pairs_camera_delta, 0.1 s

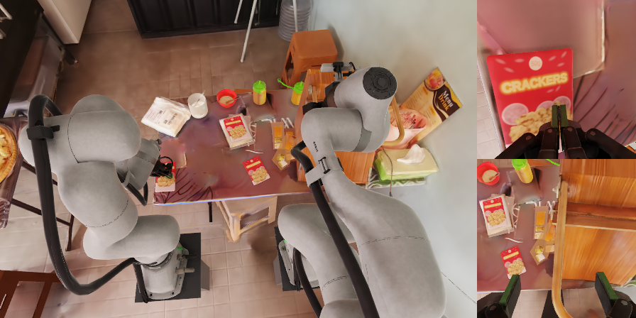R 272 -155 862, -2 -2 100, 100 -8 2, 86. L -314 75 1202, 36 39 85, 93 -24 -28, 0. Camera 1103, -2 -47 -88

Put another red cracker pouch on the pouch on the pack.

R: grip=+1 | L: position x=-28 y=+15 z=+9 rotation rx=-1.5 ry=+0.9 rz=+1.3
